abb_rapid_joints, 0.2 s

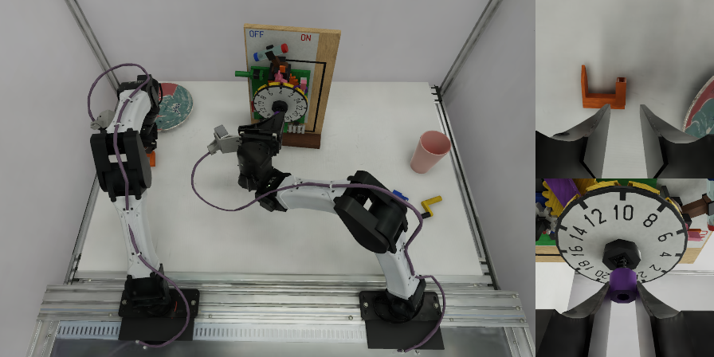R joints 56 121 80 41 65 -92, 406 6 250, 99 -15 0, 0 2 100, 26. L joints 6 134 117 -70 -31 -93, 461 411 53, -2 51 -86, 98 17 7, 32. Camera -169 18 962, 49 2 -87, 1 -100 -1
T_ROB_R: MoveAbsJ [56.2,120.6,79.7,41.3,65.2,-92.3], vmax, fine, tool0;
T_ROB_R: g_MoveTo 25.8;
T_ROB_L: MoveAbsJ [6.1,134.5,116.7,-69.9,-30.6,-93.2], vmax, fine, tool0;
T_ROB_L: g_MoveTo 32.2;

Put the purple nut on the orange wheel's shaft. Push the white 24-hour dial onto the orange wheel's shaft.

T_ROB_R: MoveAbsJ [55.7,119.8,80.6,38.6,64.2,-79.7], vmax, fine, tool0;
T_ROB_R: g_MoveTo 0.0;
T_ROB_L: MoveAbsJ [6.2,134.2,117.0,-69.9,-30.3,-92.8], vmax, fine, tool0;
T_ROB_L: g_MoveTo 31.5;
